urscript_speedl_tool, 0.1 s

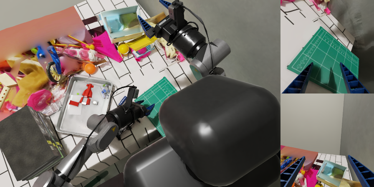R 40 595 486, -65 9 75, 75 1 66, 101. L 35 920 211, 64 59 50, 77 -51 -38, 63. Camera 1004, 0 96 27, 100 0 0

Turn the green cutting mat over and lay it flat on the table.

speedl(in_tool([0.000, 0.000, 0.000, 0.00, 0.00, 0.00]), a=5) # right
rq_move(0) # right
speedl(in_tool([-0.057, 0.026, -0.068, -0.20, 0.26, -0.59]), a=5) # left
rq_move(97) # left
